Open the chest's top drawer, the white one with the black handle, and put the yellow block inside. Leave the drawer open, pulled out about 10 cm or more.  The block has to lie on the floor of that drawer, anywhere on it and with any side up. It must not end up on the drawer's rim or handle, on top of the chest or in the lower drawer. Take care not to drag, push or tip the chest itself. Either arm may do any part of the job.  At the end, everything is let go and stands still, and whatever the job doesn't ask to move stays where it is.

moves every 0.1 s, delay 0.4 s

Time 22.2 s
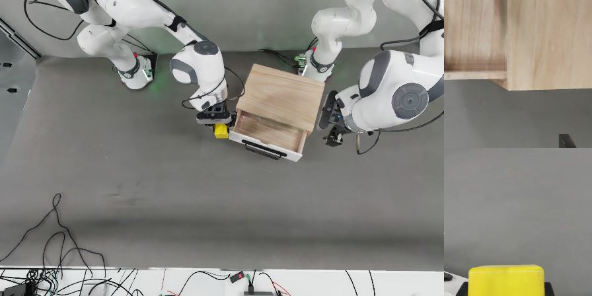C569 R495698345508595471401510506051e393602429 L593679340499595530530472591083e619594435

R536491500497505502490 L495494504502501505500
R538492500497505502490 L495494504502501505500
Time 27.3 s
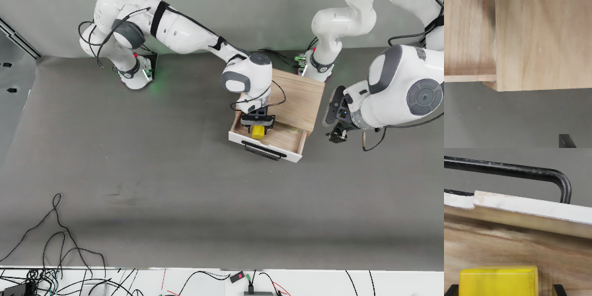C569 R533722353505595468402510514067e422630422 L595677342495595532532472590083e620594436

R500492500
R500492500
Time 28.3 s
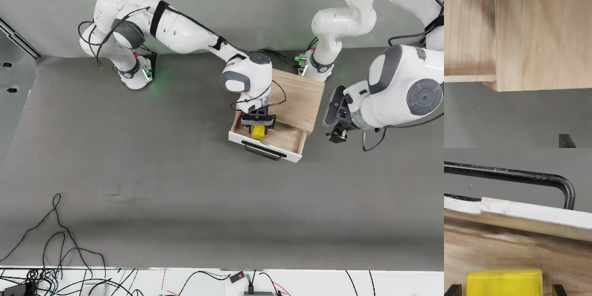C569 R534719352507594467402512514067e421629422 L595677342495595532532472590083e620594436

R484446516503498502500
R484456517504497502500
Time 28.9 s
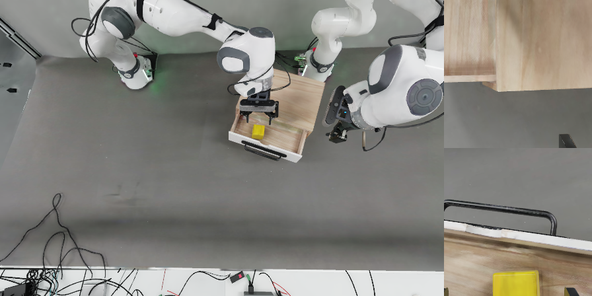C569 R531694352506593464402513517083e416621425 L595677342495595532532472590083e620594436

R494505512505497502500
R495505512505497502500
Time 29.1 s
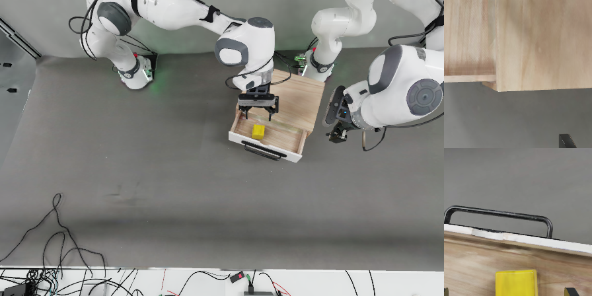C569 R530687352507593464402513517083e415619426 L595677342495595532532472590083e620594436

R495503512505497502500
R496502512505497502500
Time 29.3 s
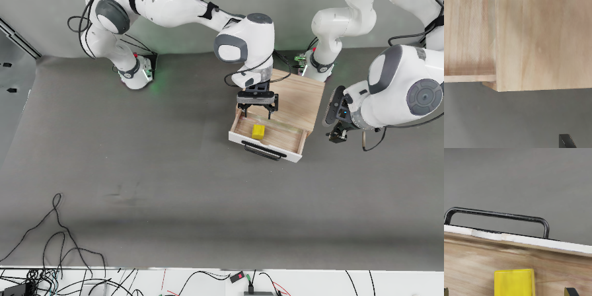C569 R529686353506593464402513517083e414618427 L595677342495595532532472590083e620594436

R496502511505497502500
R496502511505497502500
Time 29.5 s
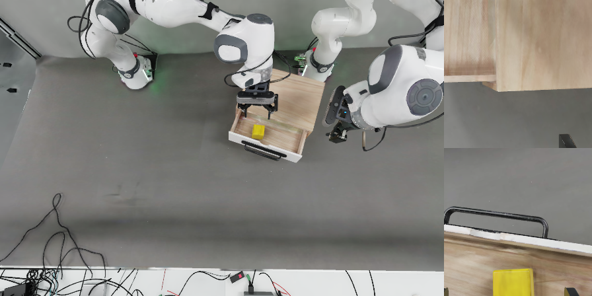C569 R529686353506593464402513517083e414618427 L595677342495595532532472590083e620594436

R496502511505497502500
R496502511505497502500
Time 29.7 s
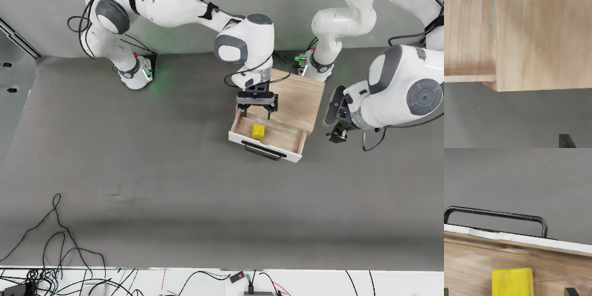C569 R529687353506593464402512517083e414618427 L595677342495595532532472590083e620594436

R496502511505497502500
R496501509504497501500
R497499506
R497499504
R497500503
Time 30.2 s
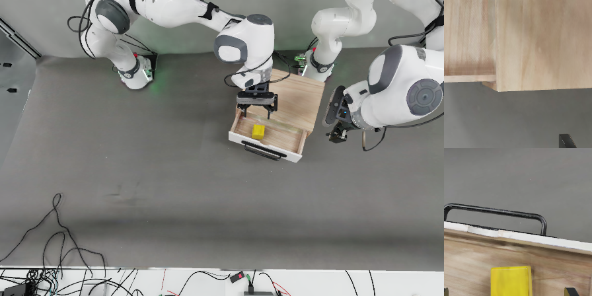C569 R528687354505594466402512516083e414618427 L595677342495595532532472590083e620594436

R497500502
R497500502
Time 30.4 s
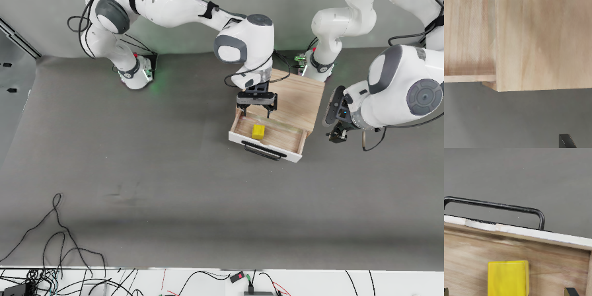C569 R528687355505594467402511515083e414618427 L595677342495595532532472590083e620594436

R497500502
R497500502
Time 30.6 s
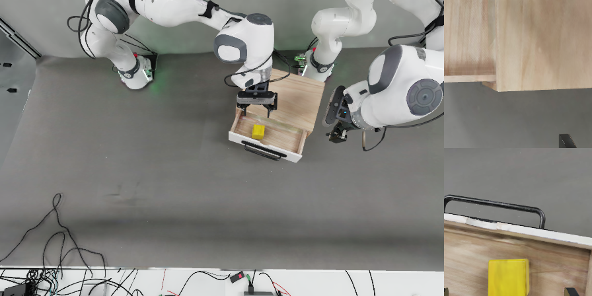C569 R528687355506594468402511514083e414618427 L595677342495595532532472590083e620594436

R497500502
R497500502
R497500501
R498500501
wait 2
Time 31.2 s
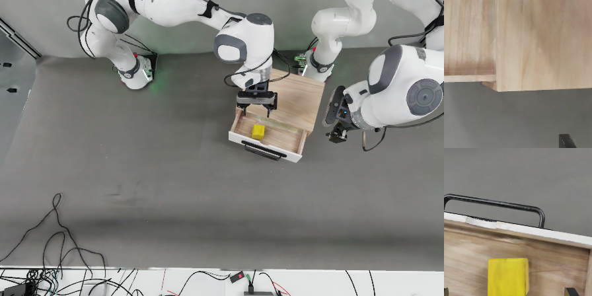C569 R528687356506595468402511514083e414617427 L595677342495595532532471590083e620594436

hold
hold
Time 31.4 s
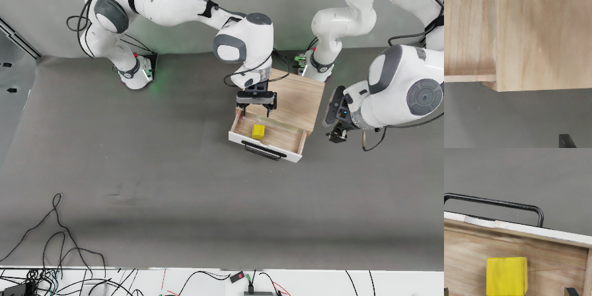C569 R528687356506595468402511514083e413617427 L595677342495595532532471590083e620594436

hold
hold
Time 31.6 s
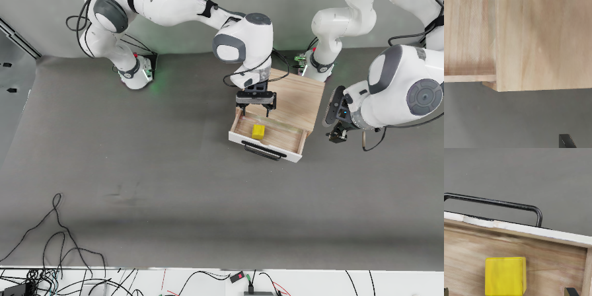C569 R527687356505595468402510514083e413617427 L595677342495595532532471590083e620594436

hold
hold
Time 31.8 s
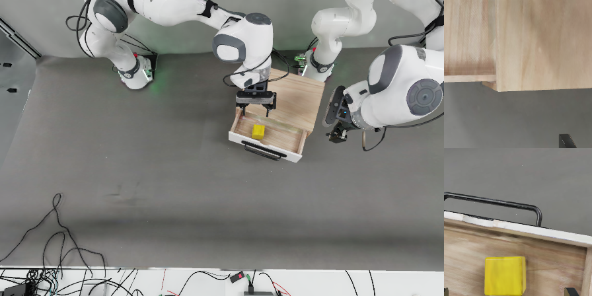C569 R527687356505595468402510514083e413617427 L595677342495595532532471590083e620594436

hold
hold
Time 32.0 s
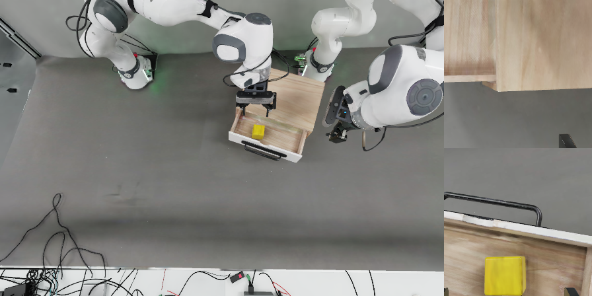C569 R527687356505595468402510514083e413617427 L595677342495595532532471590083e620594436

hold
hold
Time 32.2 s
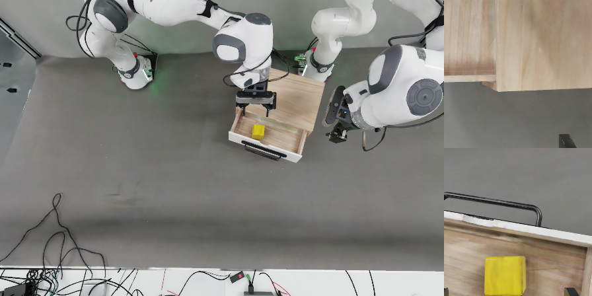C569 R527687356505595468402510514083e413617427 L595677342495595532532471590083e620594436

hold
hold
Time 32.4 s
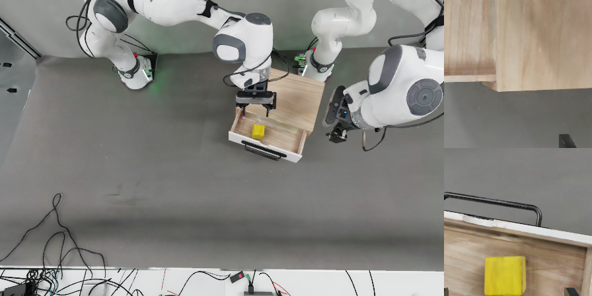C569 R527687356505595468402510514083e413617427 L595677342495595532532471590083e620594436

hold
hold
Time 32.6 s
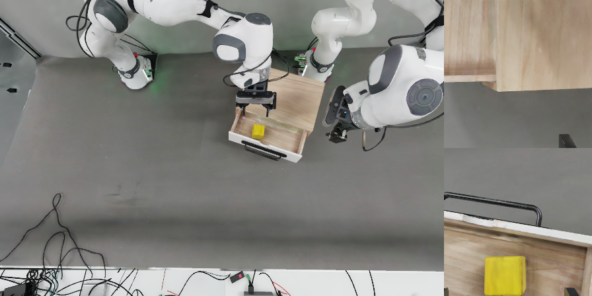C569 R527687356505595468402510514083e413617427 L595677342495595532532471590083e620594436

done
